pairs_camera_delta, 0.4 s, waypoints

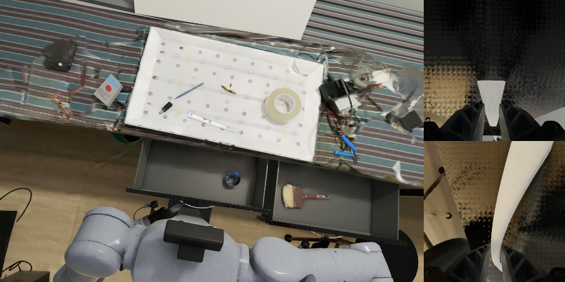R 493 414 1130, 61 -35 71, 17 -82 -55, 7. L -113 268 1113, 86 -48 19, 10 -21 -97, 11. Camera 1015, 8 -18 -98

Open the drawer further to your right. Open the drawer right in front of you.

R: position x=-2 y=+6 z=+0 rotation rx=-0.3 ry=-0.2 rz=-0.1 grip=-7 | L: position x=-1 y=+3 z=-1 grip=-11
